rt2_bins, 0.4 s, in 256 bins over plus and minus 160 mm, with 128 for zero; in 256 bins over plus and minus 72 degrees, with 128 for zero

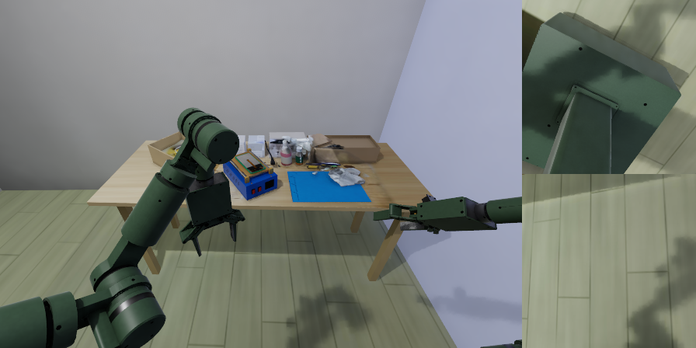R 542 -351 215, 58 34 -74, 0 -91 -42, 85. L 482 120 191, -1 1 -100, 47 -88 -1, 85. Base. Camera 108 -1 696, 81 0 -59, 0 -100 -1

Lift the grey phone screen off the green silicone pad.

0 128 128 128 128 128 128 0 128 128 128 128 128 128 0 145 126 128
